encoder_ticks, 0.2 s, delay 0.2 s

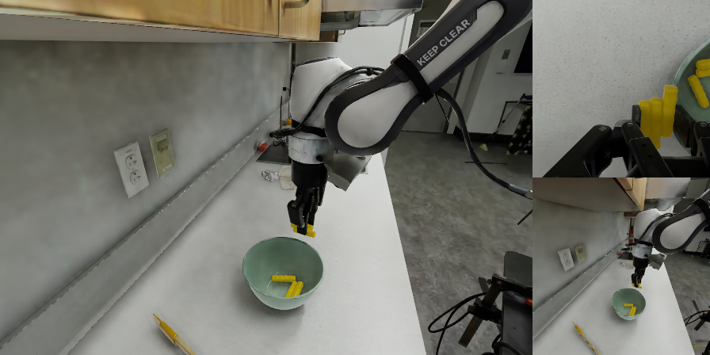R joints -7 23 19 -117 -11 138 13, 584 119 117, -1 1 -100, -9 100 1, 32. Camera 344 542 484, 58 -68 -45, -77 -64 -1
1964,2306,2266,721,1926,3616,2198,32

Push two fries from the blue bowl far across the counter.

1896,2276,2262,667,1947,3657,2079,0
